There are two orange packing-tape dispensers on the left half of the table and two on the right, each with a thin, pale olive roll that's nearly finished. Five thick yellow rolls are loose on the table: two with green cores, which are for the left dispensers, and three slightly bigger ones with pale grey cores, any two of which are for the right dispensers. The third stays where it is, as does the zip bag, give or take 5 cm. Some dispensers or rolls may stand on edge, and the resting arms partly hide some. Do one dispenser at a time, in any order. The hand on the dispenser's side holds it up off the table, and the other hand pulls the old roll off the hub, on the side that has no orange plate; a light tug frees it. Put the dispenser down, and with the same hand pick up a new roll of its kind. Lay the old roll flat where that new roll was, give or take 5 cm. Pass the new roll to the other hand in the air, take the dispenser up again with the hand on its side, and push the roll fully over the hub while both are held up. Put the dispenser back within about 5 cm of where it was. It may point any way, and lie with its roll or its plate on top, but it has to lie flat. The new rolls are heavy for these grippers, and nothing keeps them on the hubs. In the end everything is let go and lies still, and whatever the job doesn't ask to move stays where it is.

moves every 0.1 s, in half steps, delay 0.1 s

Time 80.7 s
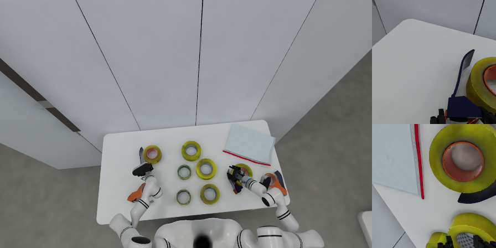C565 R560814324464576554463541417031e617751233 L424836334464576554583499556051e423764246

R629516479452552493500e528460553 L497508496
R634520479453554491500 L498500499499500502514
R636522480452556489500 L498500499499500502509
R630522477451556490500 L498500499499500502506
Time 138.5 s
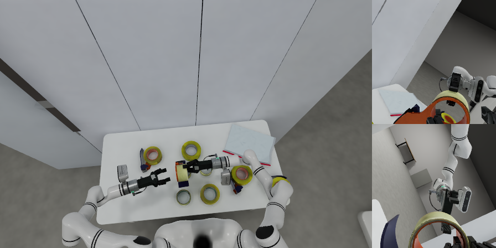C565 R488762313401503485492405532010e596747280 L470761306591512539539446426061e391712239

R525574470577484483491 L472532513518448537500
R522574473577484483491 L472540518514454546500
R511578481577480481491 L463552531503470555500
R502580486576476480491 L456564541491482557500
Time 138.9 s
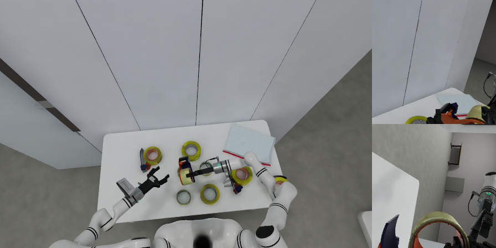C565 R493778306405526481480406472010e599746279 L463768311565529570576477440061e389707221

R486582498572472479492e479504512 L457558559487498565500
R476584504568470477491e466504521 L468548569480506566500
R457580515567466476492 L493524561478514569500
R451586523566462474492 L521508541475520568500
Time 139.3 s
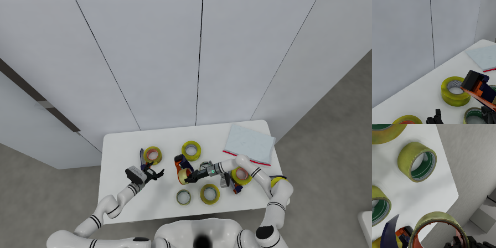C565 R490796306416551482479438424010e594746282 L454782322541564565582506443061e390702232

R444586529562460472492 L531504510475522561500e549470636
R443588531558462470492 L525508490476518560500e556498624
R453568524548470478492 L522518495476516551500
R467550518535478483492 L509524518478518551500
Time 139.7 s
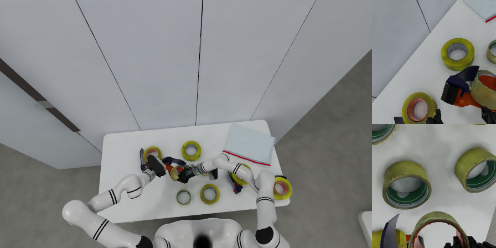C565 R479813312433573488496480402010e578742291 L456786323513587547567526431061e401696259

R487528514519490489492 L505518527482512542500
R495508506505498498492 L508516521484510534500
R502504505 L506510512491506518500
R502502505 L509502504
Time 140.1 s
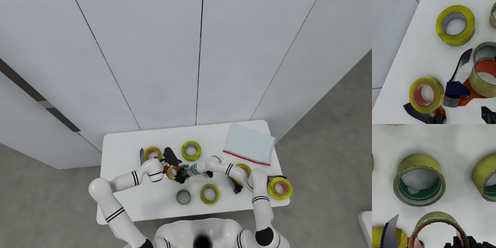C565 R476818313438578492502491400010e571741292 L456790326491593535553534422061e416696277

R502502505
R502502505
R502500505
R501500503
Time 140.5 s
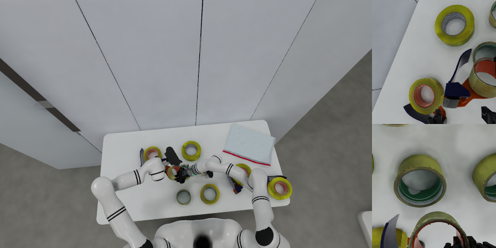C565 R476818313438578492502491400010e572742292 L456790327490593534552534422061e418697278

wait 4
L504526511
L509550522498502499500
L508558519
L503554517
L499548515
